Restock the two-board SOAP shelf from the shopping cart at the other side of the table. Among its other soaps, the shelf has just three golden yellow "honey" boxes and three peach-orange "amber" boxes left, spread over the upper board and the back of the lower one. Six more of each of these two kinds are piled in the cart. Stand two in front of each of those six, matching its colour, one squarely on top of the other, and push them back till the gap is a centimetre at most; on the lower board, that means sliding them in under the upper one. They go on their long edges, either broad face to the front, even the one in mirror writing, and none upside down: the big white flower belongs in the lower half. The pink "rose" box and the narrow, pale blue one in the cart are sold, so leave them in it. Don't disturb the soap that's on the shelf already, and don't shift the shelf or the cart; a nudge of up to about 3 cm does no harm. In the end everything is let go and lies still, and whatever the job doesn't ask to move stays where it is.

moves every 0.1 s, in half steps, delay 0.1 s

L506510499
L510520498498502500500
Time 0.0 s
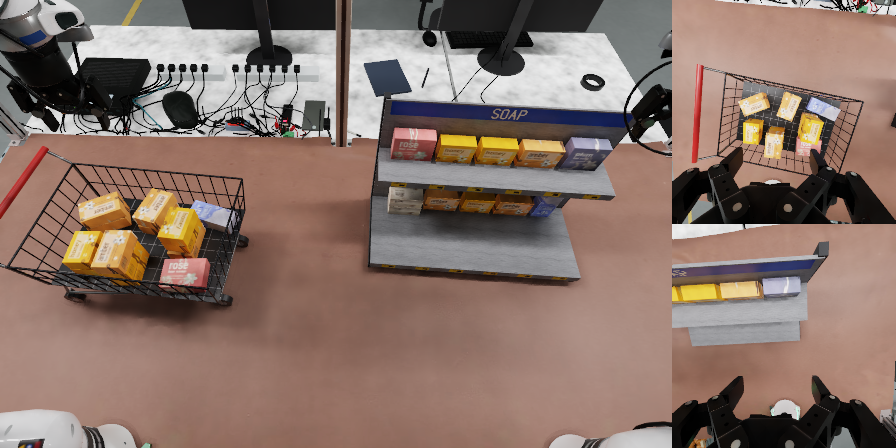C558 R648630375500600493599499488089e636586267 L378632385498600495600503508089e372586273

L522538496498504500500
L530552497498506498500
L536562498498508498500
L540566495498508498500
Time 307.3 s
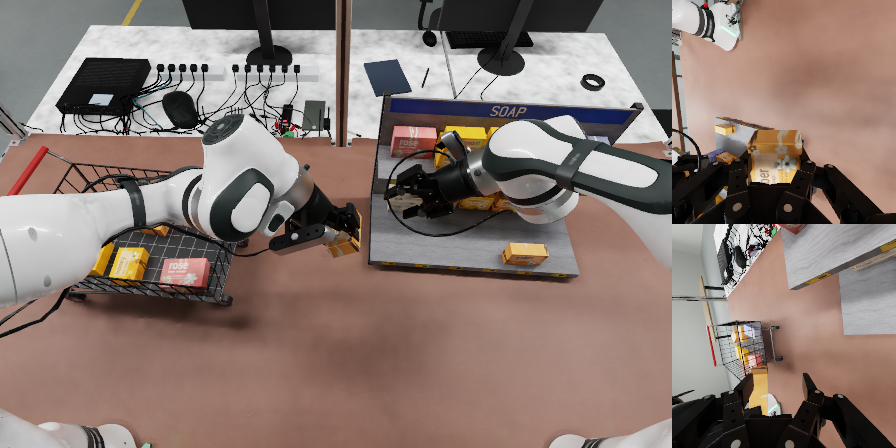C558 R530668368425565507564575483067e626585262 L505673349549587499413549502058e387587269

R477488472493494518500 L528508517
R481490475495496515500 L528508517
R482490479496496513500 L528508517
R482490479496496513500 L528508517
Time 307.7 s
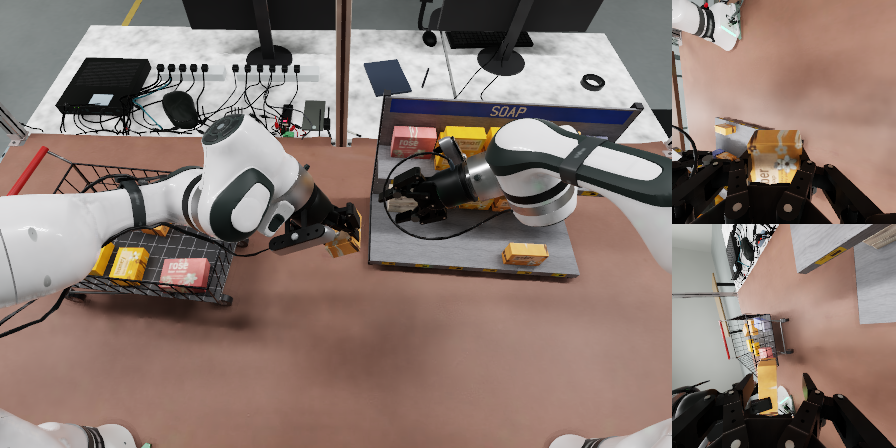C558 R526667365419558504556580480067e626585262 L505673349549587500413549502058e387587270

R482490479496496513500 L525508516
R487492482496496511500 L517508513
R487492482496496511500 L510506510
R485492482496496511500 L501500506
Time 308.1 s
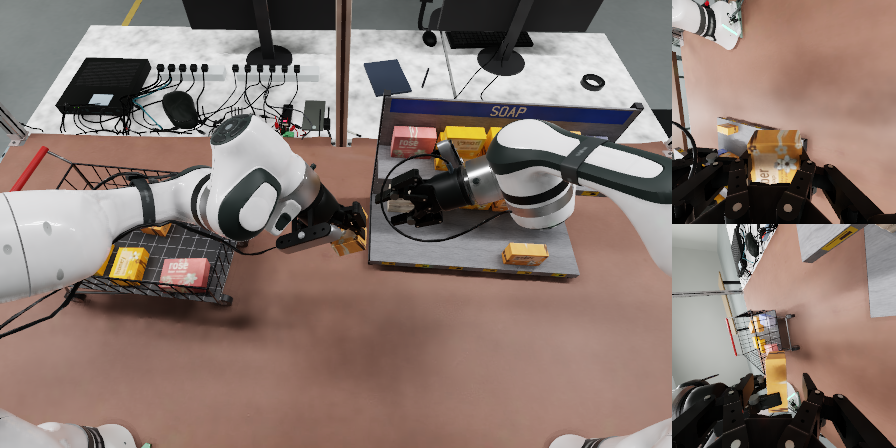C558 R524666363416554503552583479067e626585262 L508674350550587499413550503058e389588272

R487494484497496509500 L496496503
R492496487499496506500 L494494499
R494498491499496504500 L492494499
R497498492 L491496497
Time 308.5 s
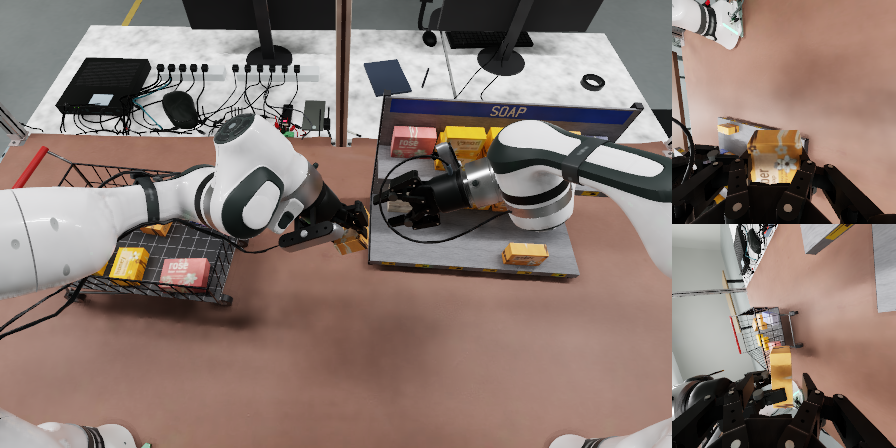C558 R522665361414551502550584478067e626585262 L509674351550586499414550503058e389588274

R497498494 L491496497
R497498494 L491496497
R497498494 L491496497
R497498492 L491496497
R497498492 L491496497
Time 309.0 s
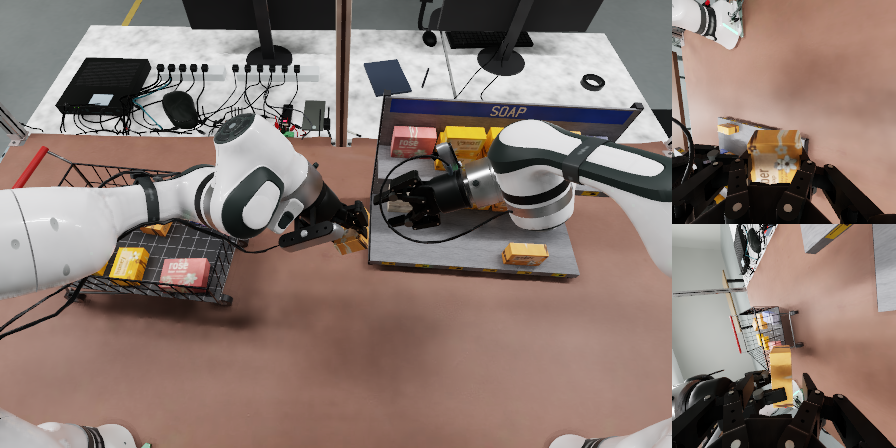C558 R523665361414551501549584478067e626585262 L509674351550586499414550503058e389588274

R497498494 L491496497
R497500496 L491496497
R497500496 L493496497
L493496497
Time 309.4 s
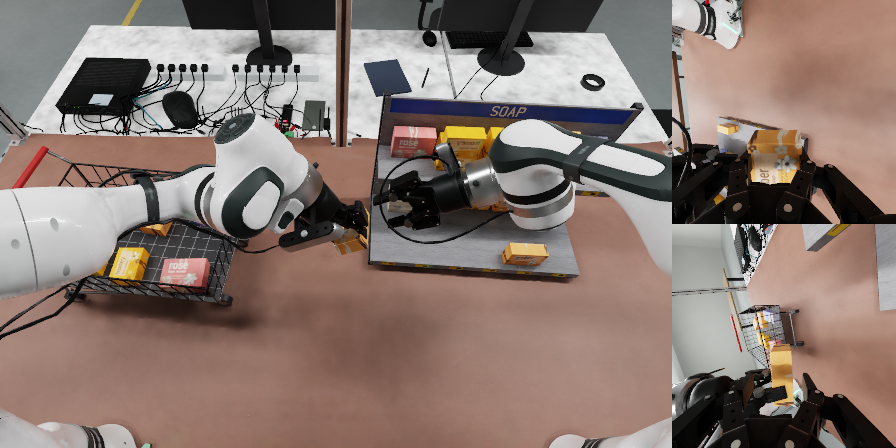C558 R522665361414550501549584478067e626585262 L509674351550587499413550503058e389588274

L493496497
L493496497
L493496497
L493496497
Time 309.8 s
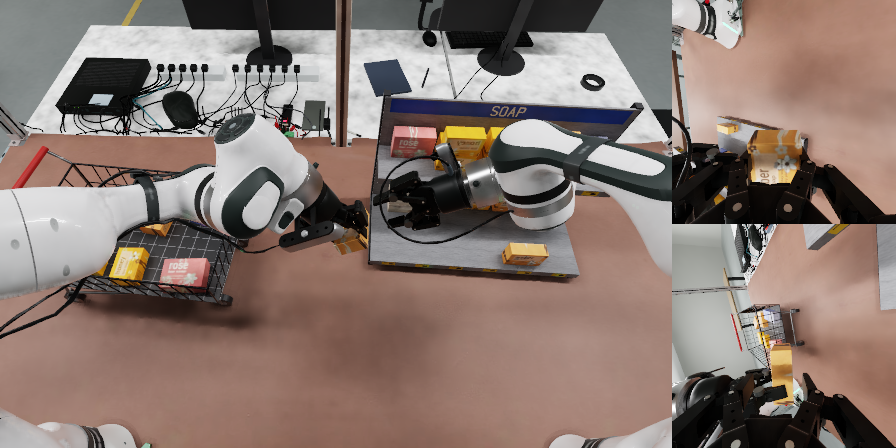C558 R522665361413550500549585478067e627585262 L509674351550587500413550502058e389588274

L493498497
L493500495
L493504495
L493506495
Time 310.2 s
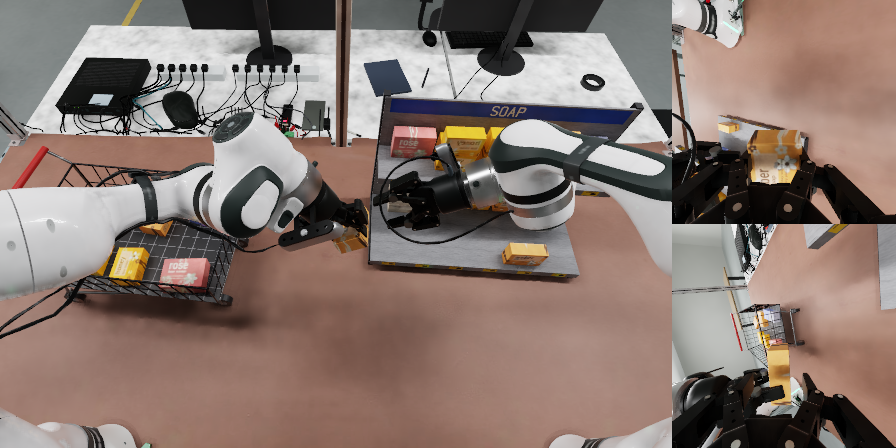C558 R522665360413550500549585478067e627585262 L509673351550587500414550502058e389588273

L495506495
L495506495
L495504495
L495504497
L495502497
R488506500502500500500 L495502497
R478510502504498499500 L497502496
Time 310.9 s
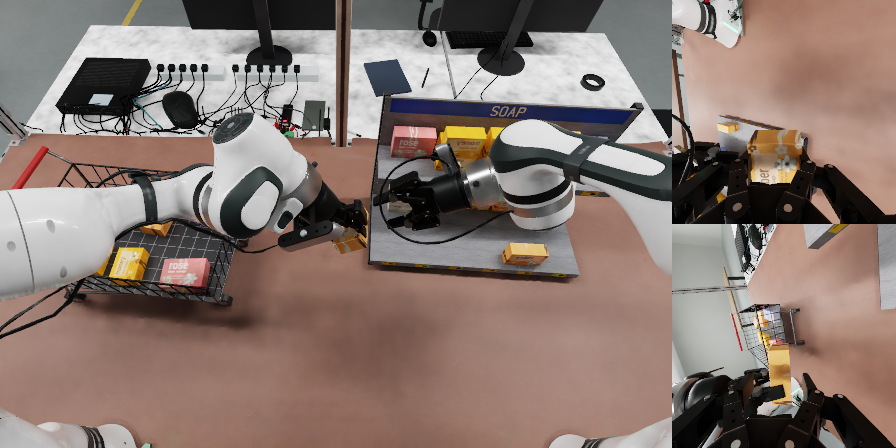C558 R522665360413550500549585478067e626585262 L509673351550587500413550502058e389588273

R462520501508498497500 L497502496
R450530505507498495500 L497502496
R443536510507498495500 L497502496
R438536515505500495500 L495502497
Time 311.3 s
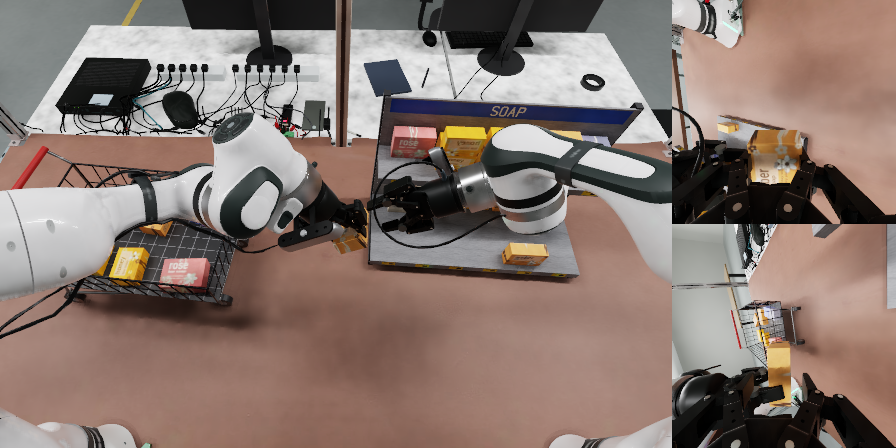C558 R518667358413550500549585481067e625586263 L509673351550587500413550502058e389588273

R443532521 L495502497
R447528524 L497502496
R455522522 L497502496
R463516523
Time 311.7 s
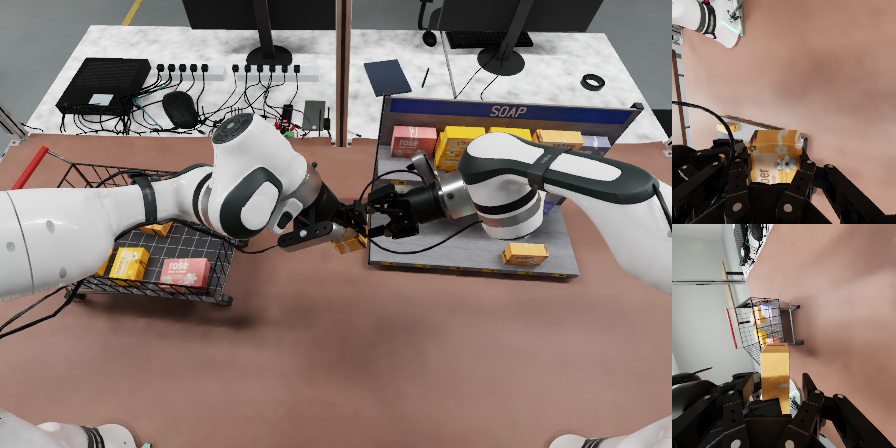C558 R511672358414551499550585482067e621587266 L508673351550587500413550502058e389588273

R473508521504502499460
R481504520504502499460
R487500519502502500460
R489500516502504500460
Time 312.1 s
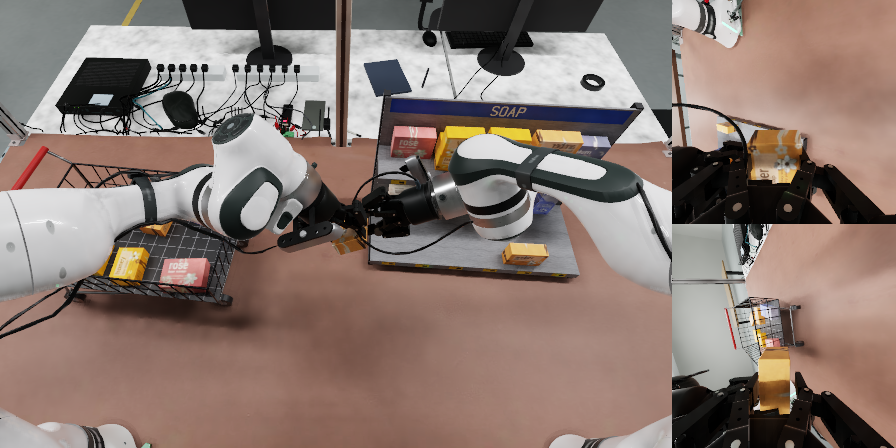C558 R509673359414551499550585483041e619588268 L508674351550587500413550502058e389588273

R489500516502504498466
R491500516502504498466
R491500516502504498466
R491500516
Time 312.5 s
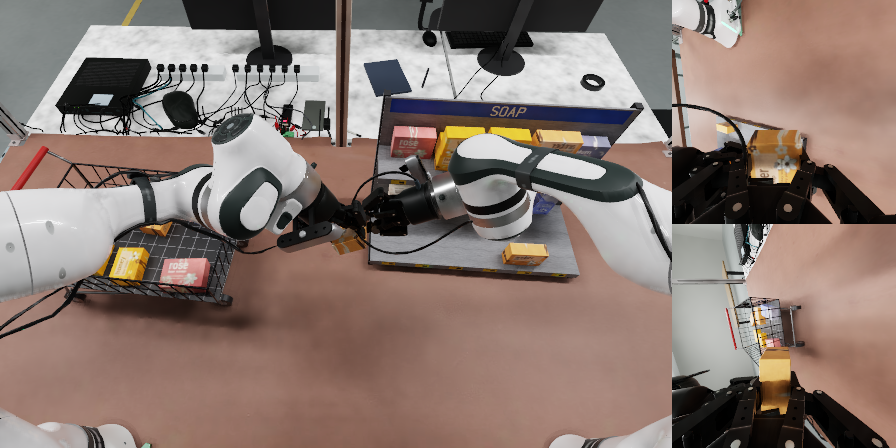C558 R509673359414551499550585483034e619588268 L508674351550587500413550502058e389588273

R491500516
R491500516
R491500516
R490502514 L502500498500500498532
R492502512 L503500495500502498532
R496502511 L505500495500502498532
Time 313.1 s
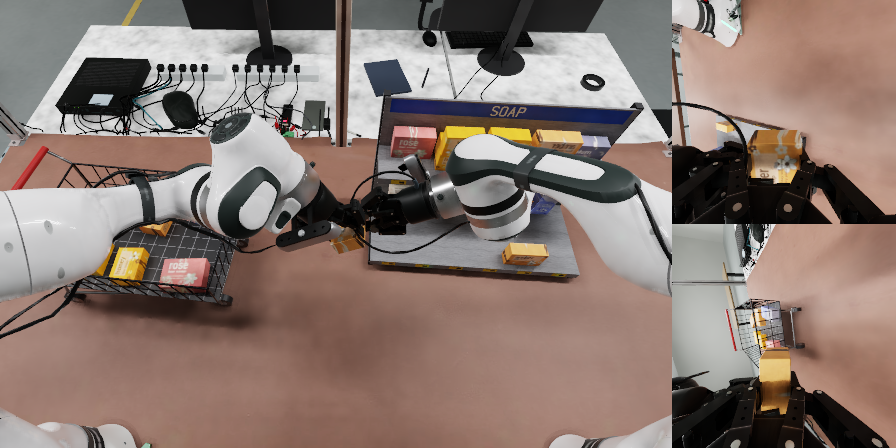C558 R508673360414552501551585484034e619588268 L507674351549587501413549502063e389588273

R497500507 L505500495500502498521
L504502497498502498508
R502494498 L502504500
R501492496 L500504502
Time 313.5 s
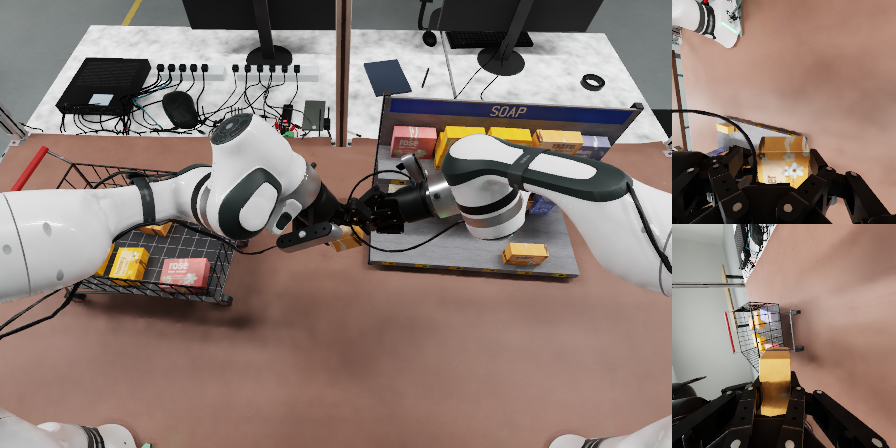C558 R507674361415552502551584484034e618588269 L508673350549587500413549503089e389588272

R503492495 L502504502
R503492495 L503504504
R503492495 L503504504
R503492495 L503504504
R503494495 L503504504
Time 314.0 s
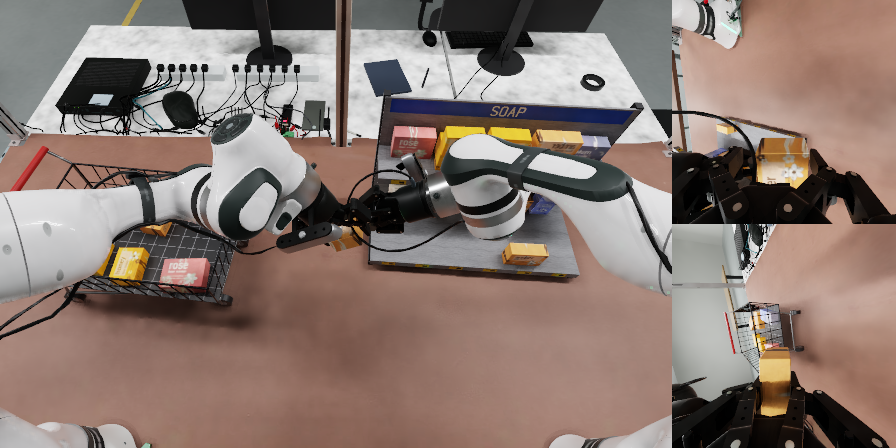C558 R507674361415552502551584483034e618588269 L508673350549587500413549503089e389588272

R509504494 L489482504
R515514493500496500490 L476460504
R535526494504490497490 L464446504498498498500
R552538495509486492490 L459438507
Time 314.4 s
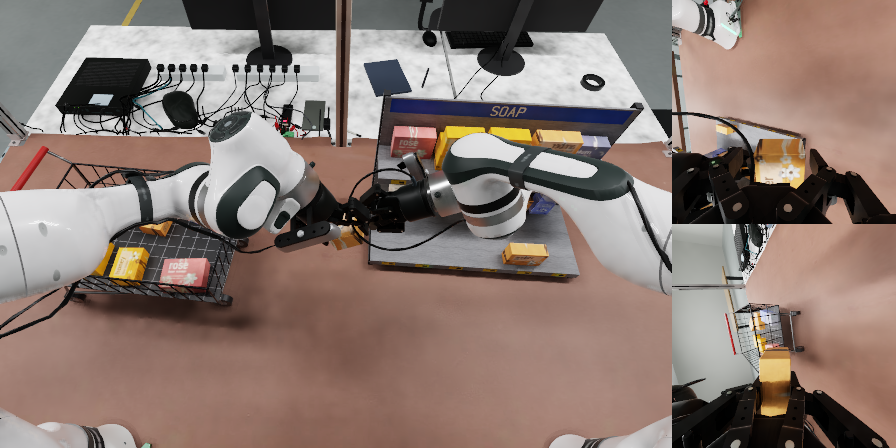C558 R508674362415552502551584482034e618588269 L506672350549587500413549502089e388587271

R572540495516480487490 L447452510496492499493
R584538495521474482490 L439470513494486501493
R588532492523470480490 L430494517492480501494
R590526490525470479490 L424510518491476504500
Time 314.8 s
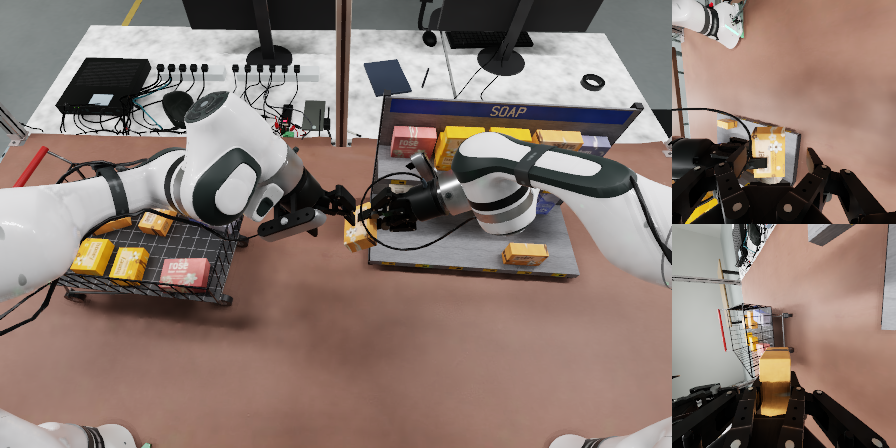C558 R516679364417556500556582492034e619588270 L499665352548588501412548499082e385586266

R591522488524470477490 L420518517489474504500
R593518485526470477490 L417520515487472504500
R594514481527468479490 L417518515486472502500
R596512479525468479490 L419516513488472502500
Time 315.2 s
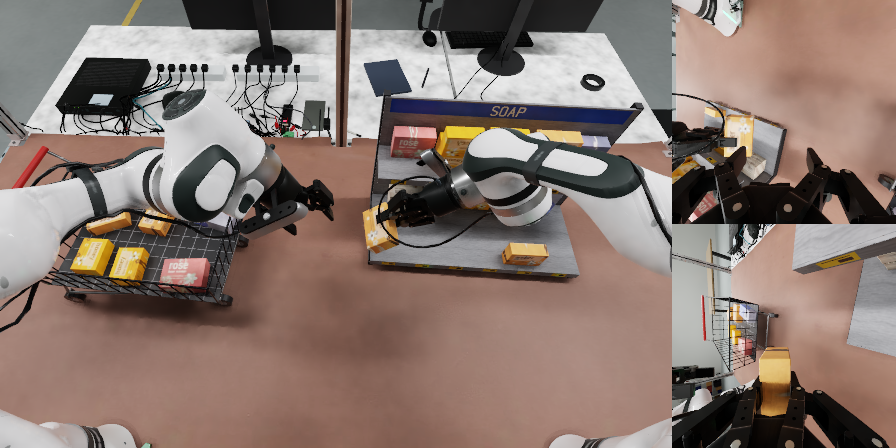C558 R527683367424565498565576509034e621588271 L488667355544590502411544486082e382585262

R598512478525468479490 L419514513488472502500
R598514478525470479490 L419514513489472504500
R598514478524470477490 L419514513489472504500
R597516476524468477490 L419514513489472504500
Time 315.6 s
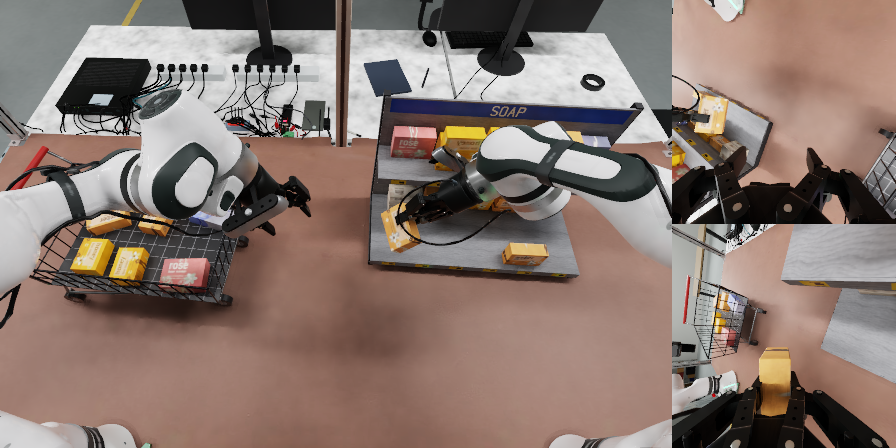C558 R539685368431573497570567526034e623587269 L476670357542591503413541472082e380584259

R597514476522468478490 L419516515489472504500
R597514476523468480490 L419516515489472504500
R597514476523468480490 L419516515489472506500
R597516476520468478490 L417516515489474506500
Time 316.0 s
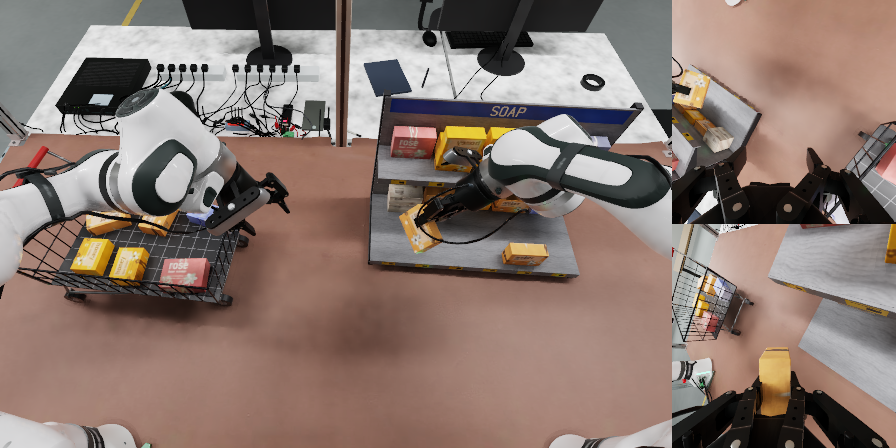C558 R551688370440580498572555542034e626587268 L465672360539592503417536458082e379584257

R597514476520466478490 L418516517491474508500
R595514477518466478490 L416518517491474508500
R595514477516464479490 L414518518492474510500
R595514477515464479490 L412518518492474510500
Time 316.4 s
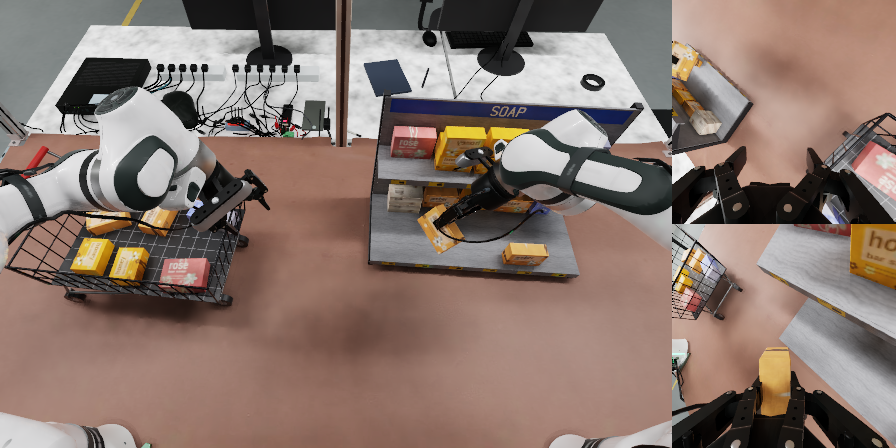C558 R563691371448586499570543557034e628586267 L454675362537593502423532445082e377583255

R595514477512464477490 L412518518492474512500
R595514477512462477490 L412518518490474512500
R596514479510462478490 L412518518490474510500
R594514479508460478490 L412518518492474510500
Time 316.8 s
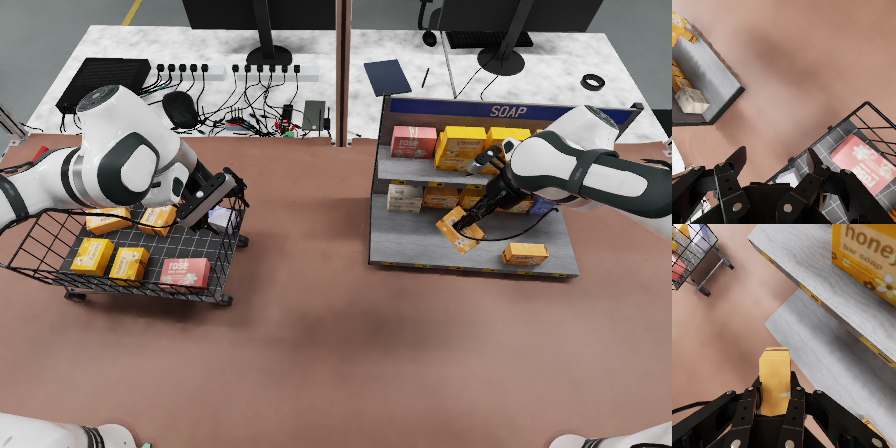C558 R575694372458591498564531570034e629586267 L442678365533594501429526434082e377583255

R594512481508460478490 L412518518492474510500
R594512483508460478490 L414518518492474512500
R593512487508460478490 L414518518492472512500
R593512487506460479490 L414518518494472511500
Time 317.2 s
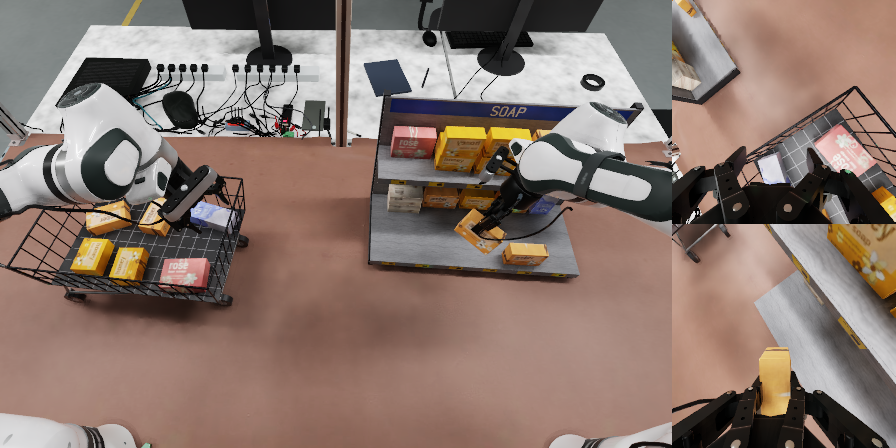C558 R587696372468595496554522581034e630586267 L430680367530596501438520424082e376583256

R593512487506460479490 L414518518494474509500
R594514489506460477490 L414520518494474509500
R592514491506460477490 L414520518494474511500
R592516490506460477490 L414520520496474511500
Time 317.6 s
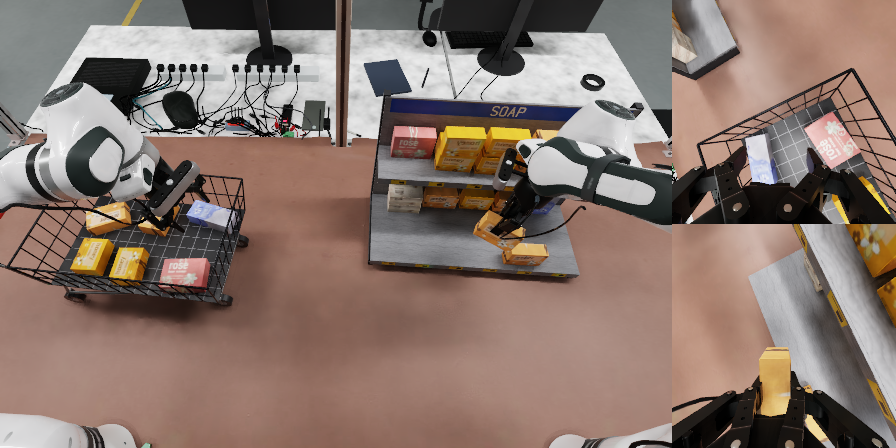C558 R599698373478597496541513590034e631586267 L418683370526596501449515415082e375583256

R592518490506460477490 L416520519496474511500
R594522489506462477490 L416522521496472511500
R592526491506462477490 L414522522496472511500
R590530494508462476490 L415524524498472511500
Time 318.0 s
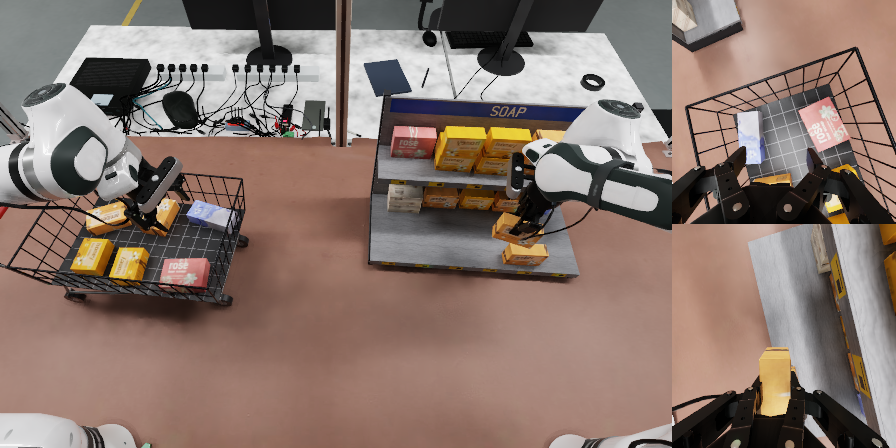C558 R611700374488599497527506596034e632586267 L406685372522597502461510409082e374583256

R578542492507466481490 L416524527497474509500
R565552490505470483490 L416526529497474509500
R545556490502478487490 L411530534498472511500
R531558490500484490490 L405534538498468511500
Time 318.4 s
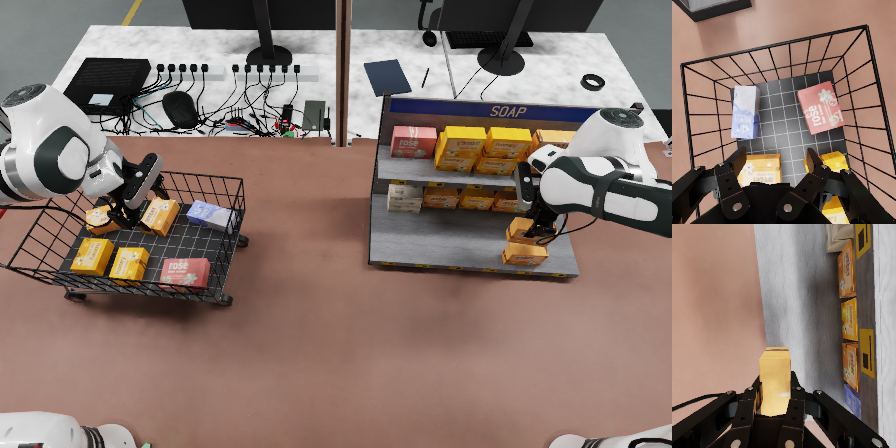C558 R620705375496600500514501599034e632586268 L394687373519598502474507404082e373583257

R523556492501488492490 L404538542498468513500
R519544492499490492490 L422534539498474511500
R519530491499490494490 L422536541498474511500
R517516491499490494490 L418534543498472511500
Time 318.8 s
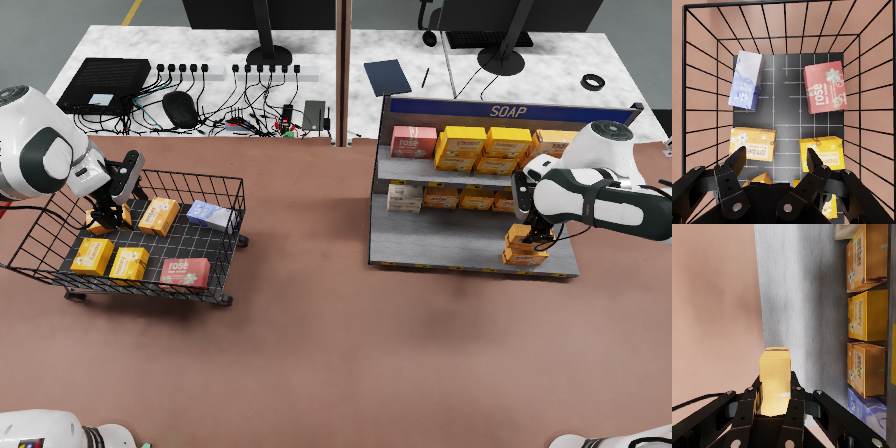C558 R622711375498600500512501599034e631587271 L382689375514599502489504401082e372583259

R517508491501492494490 L407534549498470511500
R517506491501492496490 L421528547499476508500
R516506489501492496490 L423528548499478508500
R516506489499492494490 L425528548497478509500
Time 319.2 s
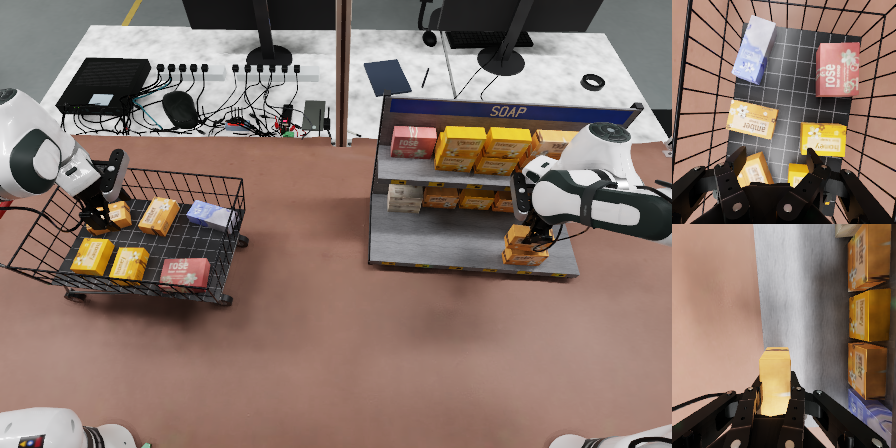C558 R622712375498600500512500599034e631587271 L370692376511599502503502400082e371584262

R516506487499492494490 L421528549498476511500
R516506487499492494490 L416530552498474511500
R516506487499492494490 L412530553498474511500
R516506487499492494490 L414532552498474511500
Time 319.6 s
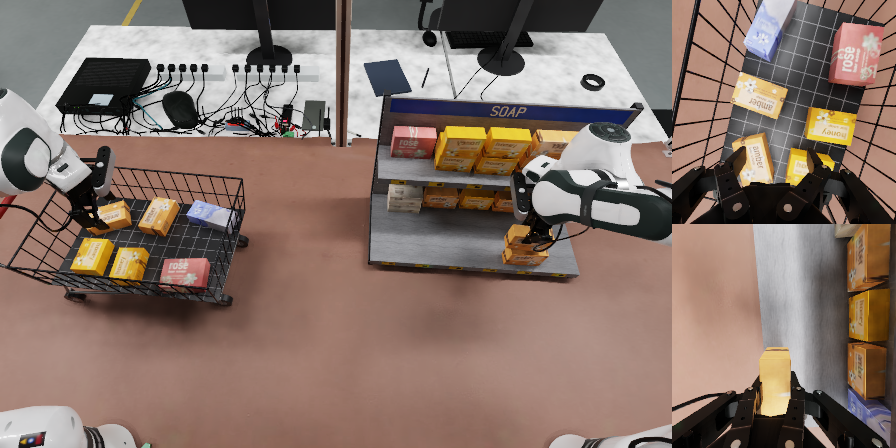C558 R622712375498600500512500599034e631587271 L360695379507600502515501401082e369584266

R516506487499492494490 L435526546499482508500
R514506487499492496490 L441526545499484508500
R508504490 L447524544499486506500
R503500493 L447522542499486508500
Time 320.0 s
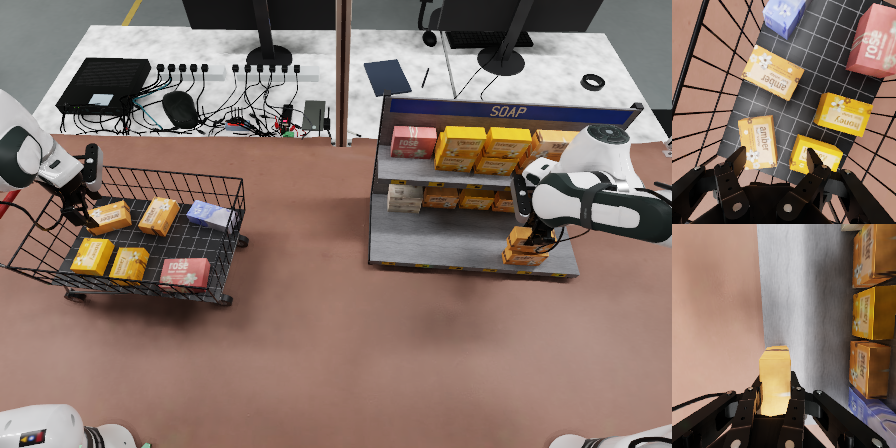C558 R623713374500600499510501600034e631587271 L352697381505600501526500403082e368585270

R501498496 L454520539499490506500
R500496498 L458520536499490506500
R500496498 L462520535499492506500
R500496498 L463520533499492506500
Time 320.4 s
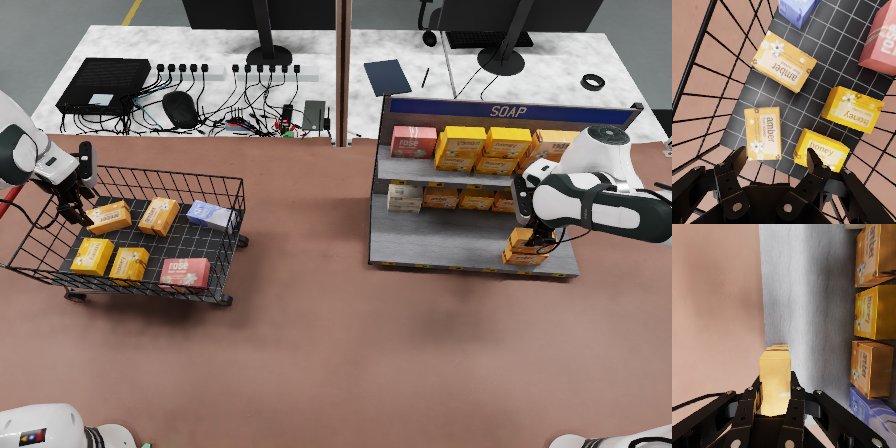C558 R624713374500600499509501600034e631587271 L347698383503600500532499405082e367586272

R500496498 L463518533499494506500
R500496498 L467518532499496506500
R500496498 L467518532499496506500
R497498496 L467518530499494506500
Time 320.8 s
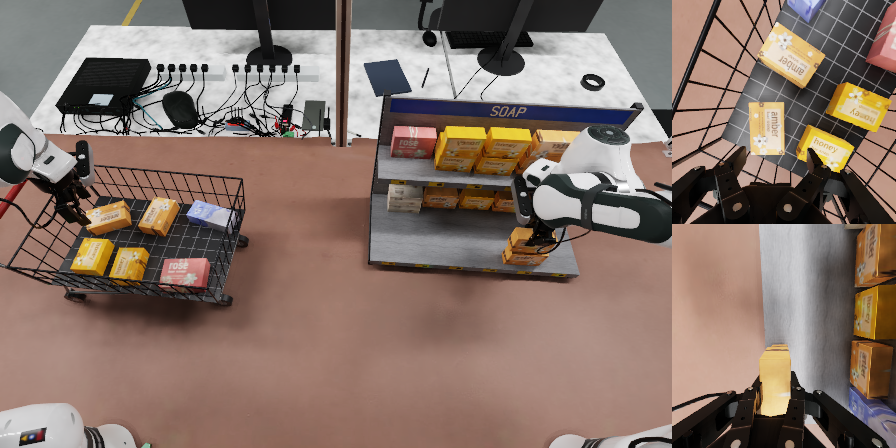C558 R624713374500600499508501600034e631587271 L344699383502600500535499406082e366586274

R497498496 L471518530499496506500
R499498496 L475516529
R499496496 L479516528
R499496496 L480514526
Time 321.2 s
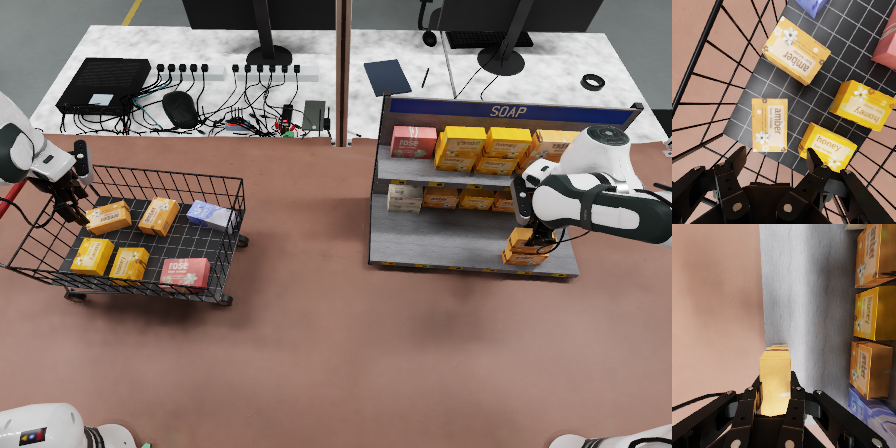C558 R624713374500600499508501600034e631587271 L343699384502600500537499407082e366586275

R499496496 L480514526
R499496496 L480514526
R499496496 L482514526
R499496496 L482514526
R499496496 L482516524
R500496498 L482516524
L482516524
L482516524
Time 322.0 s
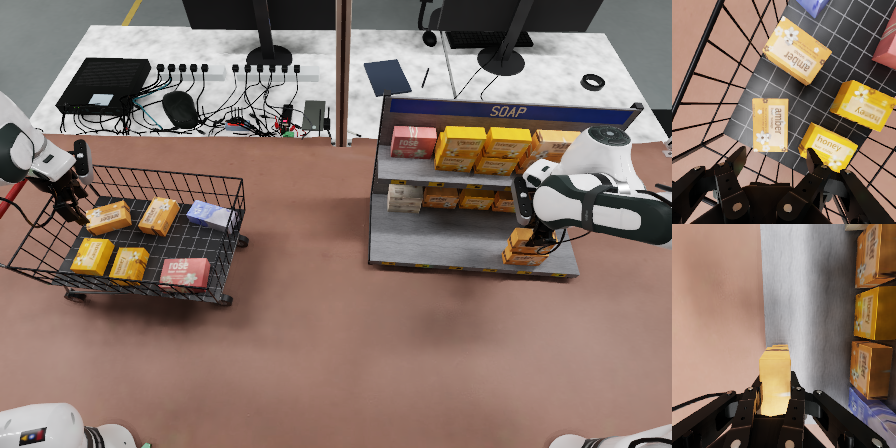C558 R624713374500600500508500600034e631587271 L343699384501600500537499407082e365587275

L482514524
L484514523
L489510520
L493506516
